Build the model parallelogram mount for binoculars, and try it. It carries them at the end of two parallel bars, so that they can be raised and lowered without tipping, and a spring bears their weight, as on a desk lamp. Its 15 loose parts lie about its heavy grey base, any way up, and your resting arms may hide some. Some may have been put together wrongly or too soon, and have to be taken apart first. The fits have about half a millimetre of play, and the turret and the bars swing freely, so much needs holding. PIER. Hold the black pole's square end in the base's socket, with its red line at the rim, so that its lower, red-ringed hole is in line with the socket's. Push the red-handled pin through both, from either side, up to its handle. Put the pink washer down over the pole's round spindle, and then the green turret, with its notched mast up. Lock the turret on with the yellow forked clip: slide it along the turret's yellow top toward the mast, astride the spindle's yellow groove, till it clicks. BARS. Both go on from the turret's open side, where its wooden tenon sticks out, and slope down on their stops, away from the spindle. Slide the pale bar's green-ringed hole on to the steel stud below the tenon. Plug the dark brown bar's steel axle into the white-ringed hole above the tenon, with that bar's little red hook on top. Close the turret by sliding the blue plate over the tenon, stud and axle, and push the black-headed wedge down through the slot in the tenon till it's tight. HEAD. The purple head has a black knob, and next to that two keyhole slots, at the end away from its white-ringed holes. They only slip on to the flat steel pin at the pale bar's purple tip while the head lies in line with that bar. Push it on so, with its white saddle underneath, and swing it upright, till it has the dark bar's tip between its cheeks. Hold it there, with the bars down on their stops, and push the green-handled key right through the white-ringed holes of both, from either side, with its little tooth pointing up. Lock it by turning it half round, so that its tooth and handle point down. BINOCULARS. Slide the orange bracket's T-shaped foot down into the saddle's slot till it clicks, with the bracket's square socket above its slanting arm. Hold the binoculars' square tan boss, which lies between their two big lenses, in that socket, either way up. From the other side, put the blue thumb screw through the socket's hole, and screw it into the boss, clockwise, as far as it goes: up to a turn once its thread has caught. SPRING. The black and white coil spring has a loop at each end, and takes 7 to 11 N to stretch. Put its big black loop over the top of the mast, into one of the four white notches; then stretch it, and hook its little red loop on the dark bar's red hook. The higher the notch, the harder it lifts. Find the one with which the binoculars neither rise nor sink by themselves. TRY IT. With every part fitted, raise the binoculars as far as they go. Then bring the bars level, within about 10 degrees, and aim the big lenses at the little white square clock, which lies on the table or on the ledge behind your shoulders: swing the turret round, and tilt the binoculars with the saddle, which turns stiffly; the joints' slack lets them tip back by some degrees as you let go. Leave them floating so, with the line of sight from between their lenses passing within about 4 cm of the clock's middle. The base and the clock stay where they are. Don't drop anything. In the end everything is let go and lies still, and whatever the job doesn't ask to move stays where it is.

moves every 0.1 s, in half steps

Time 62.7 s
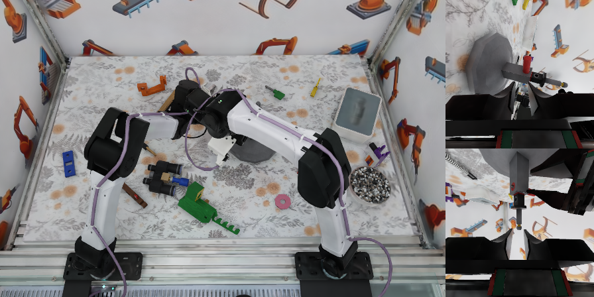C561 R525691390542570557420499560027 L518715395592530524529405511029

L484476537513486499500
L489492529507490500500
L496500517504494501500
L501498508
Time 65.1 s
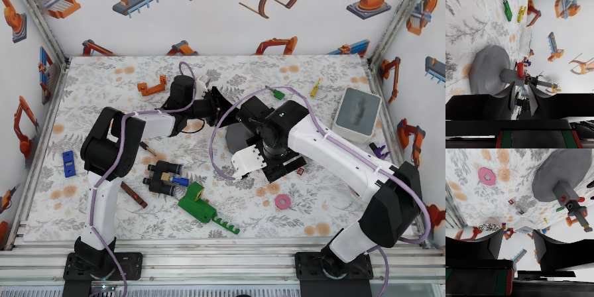C561 R546698357513596523457485589071 L516712400591529530528404508029

R512532448483532549500 L500504497
R506536450483532552500 L500504497
R503538453483532552500 L500504497
R498540454485532553500 L500504497
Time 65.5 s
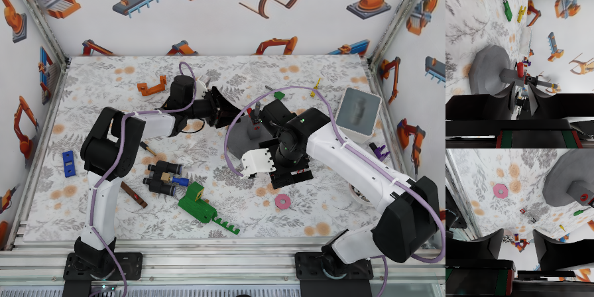C561 R550703351500599514473486595071 L516712400591529530528404508029

R493540458487530554500 L500504497
R489542460487530554500 L500504497
R485542465488530555500 L500504497
R483542469489528554500 L500504497
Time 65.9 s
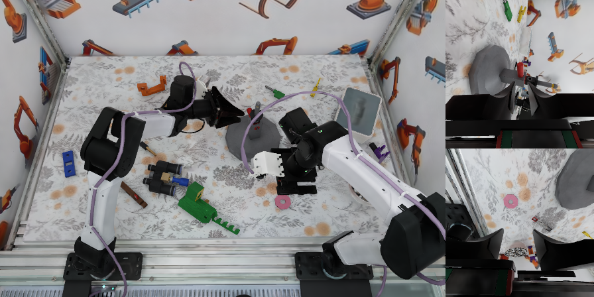C561 R553713344480598506494492600071 L516712400591529530528404508029

R479536473492524550500 L500504497
R478528480494520544500 L500504497
R476520486497514539500 L498504499
R476514488498512535500 L500504497
